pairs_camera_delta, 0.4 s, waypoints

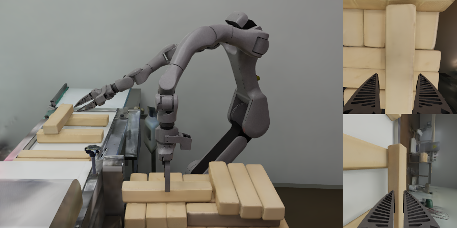R -539 -34 2188, -88 45 13, -47 -83 -31, 23. L -18 273 1528, -1 94 34, 5 34 -94, 101. Camera 876, 0 -94 -34

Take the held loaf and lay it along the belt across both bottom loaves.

R: position x=+43 y=-3 z=-45 rotation rx=+0.2 ry=-4.8 rz=-1.6 grip=+70 | L: position x=+3 y=+12 z=-2 rotation rx=+0.2 ry=+0.1 rz=-0.5 grip=-6
